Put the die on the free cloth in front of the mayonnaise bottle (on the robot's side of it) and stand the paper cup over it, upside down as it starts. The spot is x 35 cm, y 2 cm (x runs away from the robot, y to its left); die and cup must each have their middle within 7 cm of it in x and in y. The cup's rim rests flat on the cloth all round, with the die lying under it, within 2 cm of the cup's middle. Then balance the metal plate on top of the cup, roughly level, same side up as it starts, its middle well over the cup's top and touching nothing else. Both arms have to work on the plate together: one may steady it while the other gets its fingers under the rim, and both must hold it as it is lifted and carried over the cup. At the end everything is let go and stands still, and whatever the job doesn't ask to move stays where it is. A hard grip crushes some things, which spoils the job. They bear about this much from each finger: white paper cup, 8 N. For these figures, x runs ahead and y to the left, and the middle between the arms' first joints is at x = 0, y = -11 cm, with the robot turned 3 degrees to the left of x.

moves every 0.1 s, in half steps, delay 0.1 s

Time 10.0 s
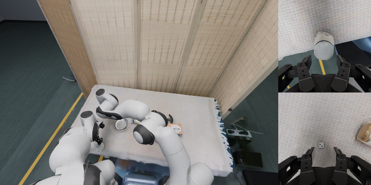C550 R425759406499599511599500513040e514665324 L413749332493598484591500459055e447615252

hold
hold
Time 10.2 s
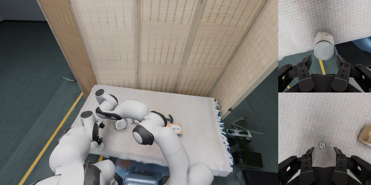C550 R424760406499599511599500514040e514666324 L413749332493598484591500459055e447615252

hold
hold
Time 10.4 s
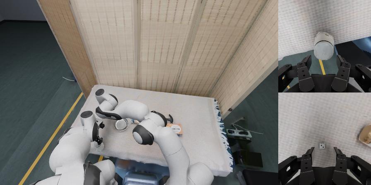C550 R425760406499599511599500514040e514666324 L413749332493598484591500459055e447615252

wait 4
R496516499 L500520502
R490534499 L500542502
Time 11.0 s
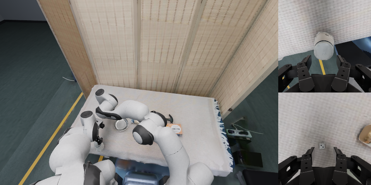C550 R424761406499599511599499514040e513667324 L414749332493598484591500459055e446614254

R490550499 L498558502
R494554503 L494556501
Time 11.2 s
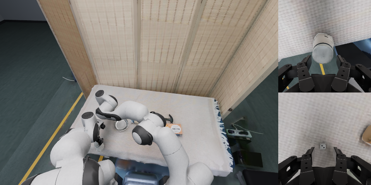C550 R424765405499599510599499514040e512669325 L414754332493598484591500459055e445613258

R500538502 L494534501
R500526502 L498522500
